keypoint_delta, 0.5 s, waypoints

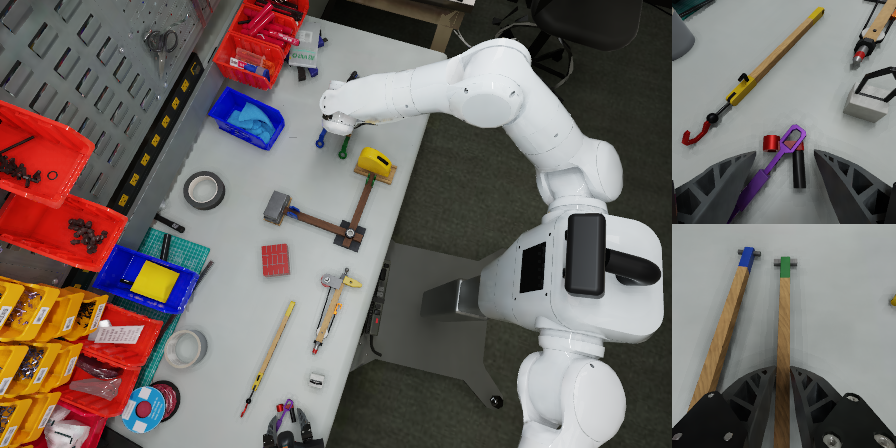R 60 937 592, 16 88 46, 95 -1 -31, 11. L -115 943 -214, -22 78 59, 97 10 22, 50. Camera 966, 0 96 27, 100 0 0

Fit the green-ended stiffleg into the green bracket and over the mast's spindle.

R500500500510500496489500503 L467431532509547367561552420
